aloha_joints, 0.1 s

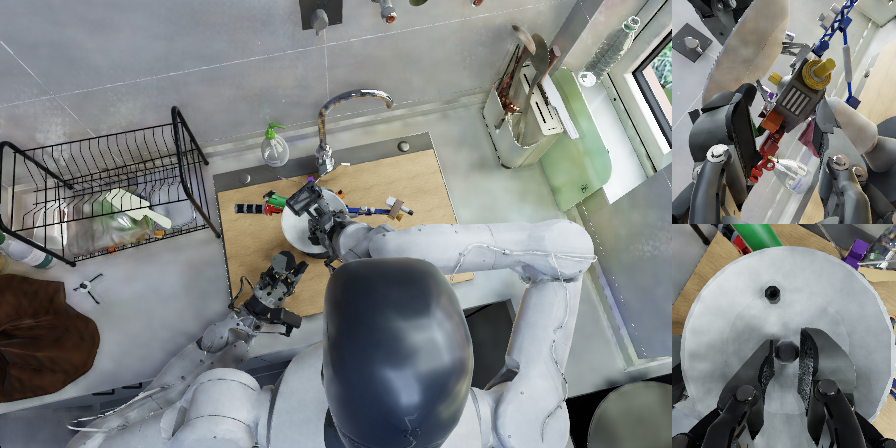R joints 15 -71 2 -115 4 53 49, 390 108 274, 52 48 -70, 68 -73 0, 16. L joints -65 32 110 -123 109 34 25, 312 153 206, 72 -64 28, -18 -55 -81, 36. Camera 50 48 1243, 32 1 -95, 1 -100 -1
[-1.132, 0.563, 1.924, -2.142, 1.906, 0.595, 0.439, 0.30, 0.263, -1.232, 0.029, -2.001, 0.071, 0.930, 0.852, 0.13]

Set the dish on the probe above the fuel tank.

[-1.132, 0.563, 1.924, -2.142, 1.906, 0.595, 0.439, 0.30, 0.264, -1.229, 0.028, -1.986, 0.072, 0.914, 0.853, 0.00]
